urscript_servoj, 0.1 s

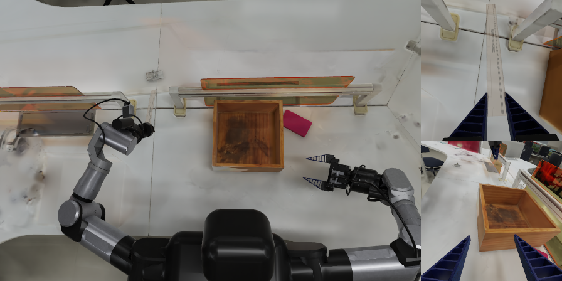R joints -20 -91 51 -81 2 -69 -53, 312 -302 233, 25 91 -34, 96 -17 24, 71. L joints -40 69 -24 -95 70 75 48, 473 332 215, 39 -9 -91, 20 -96 19, 28. Camera 139 -10 1406, 24 6 -97, 1 -100 -6
servoj([-0.3415, -1.5890, 0.8918, -1.4063, 0.0433, -1.2005, -0.9311]) # right
rq_move(80) # right
servoj([-0.6999, 1.2105, -0.4225, -1.6659, 1.2166, 1.3085, 0.8426]) # left
rq_move(187) # left

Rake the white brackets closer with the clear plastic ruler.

rq_move(77) # right
servoj([-0.7910, 1.1654, -0.4722, -1.5984, 1.1790, 1.3540, 0.8762]) # left
rq_move(255) # left
